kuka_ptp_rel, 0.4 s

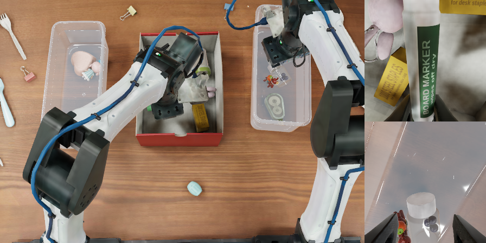R joints 3 126 103 -58 2 -18, 460 -239 71, 15 -2 -99, 33 -94 7, 48. L joints -34 116 85 -54 -7 45, 342 49 66, 13 4 -99, -97 -22 -14, 18. Camera 26 10 906, 31 0 -95, -1 -100 0

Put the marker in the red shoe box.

R: PTP_REL {A1 0.02, A2 0.12, A3 -0.41, A4 0.30, A5 0.00, A6 0.04}
R: GRIP(47.5)
L: PTP_REL {A1 -0.03, A2 1.11, A3 -2.18, A4 3.61, A5 0.00, A6 -0.07}
L: GRIP(0.0)
